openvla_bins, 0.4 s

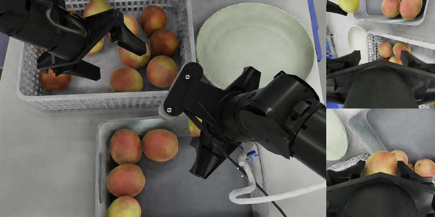R 67 24 664, -22 9 97, -48 86 -19, 51. L -74 -73 689, 63 25 73, -76 35 54, 83. Camera 726, -2 -47 -88

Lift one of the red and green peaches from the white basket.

138 137 133 147 176 115 141 123 125 144 148 105 170 253
